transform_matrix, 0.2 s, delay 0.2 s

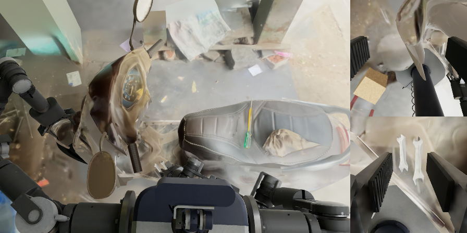R 319 98 165, 35 29 -89, 57 -82 -4, 36. L 345 482 625, 0 0 -100, 65 -76 0, 74. Camera -47 34 1623, 42 2 -91, 4 -100 0
right matrix: 0.746 0.569 0.347 0.319 0.493 -0.821 0.287 0.098 0.449 -0.043 -0.893 0.165; gripper: 0.036
left matrix: 0.759 0.651 0.005 0.345 0.651 -0.759 -0.002 0.482 0.002 0.004 -1.000 0.625; gripper: 0.074

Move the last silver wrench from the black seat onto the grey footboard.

right matrix: 0.744 0.572 0.344 0.318 0.495 -0.819 0.291 0.100 0.449 -0.046 -0.893 0.171; gripper: 0.038
left matrix: 0.760 0.650 0.005 0.344 0.650 -0.760 -0.001 0.482 0.003 0.004 -1.000 0.625
